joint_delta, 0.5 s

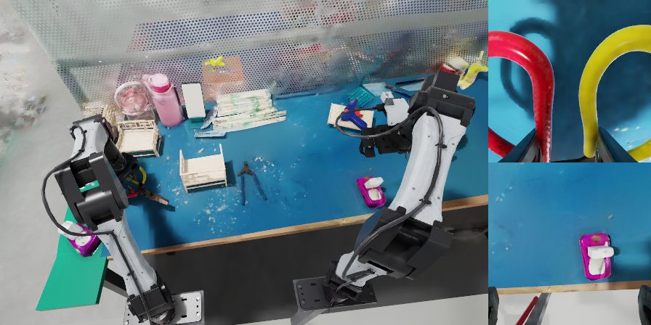R joints -33 85 98 -83 -13 -31, 274 -364 266, 40 1 -92, 1 -100 -1, 96. L joints 18 126 105 -77 4 -35, 375 343 55, -11 -11 -99, 80 -60 -3, 38. Camera -127 9 847, 56 -4 -83, -10 -99 -2

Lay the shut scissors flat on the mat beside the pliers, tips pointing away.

R500500500500500500501 L459395360528440868462
